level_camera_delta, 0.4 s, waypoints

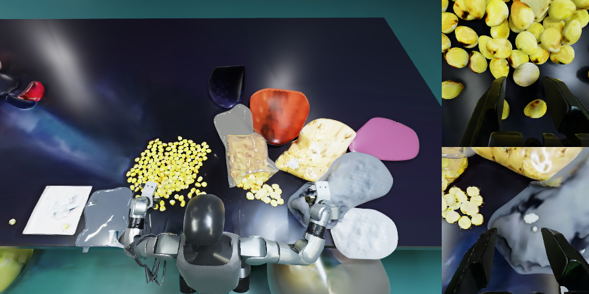R 386 973 345, 0 81 58, 100 1 -2, 49. L -330 1105 389, 13 88 45, 96 0 -28, 41. Camera 1127, -1 85 53, 100 1 0

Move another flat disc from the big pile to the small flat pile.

R500500500500500500501 L505513505500498500497
